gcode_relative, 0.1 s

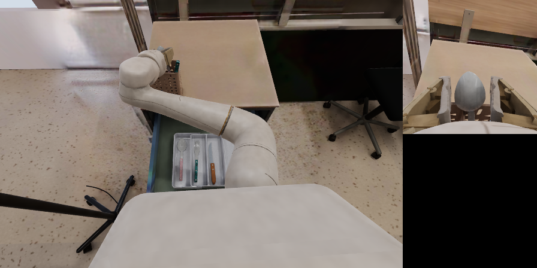R 788 145 965, 92 -21 -31, -16 -97 20, 54. Camera 171 29 1454, 46 -3 -89, -6 -100 0

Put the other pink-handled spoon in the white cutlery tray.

G91 G1 X1.3 Y0.1 Z-1.4 A0.2 B0.1 C0.0 S50.6
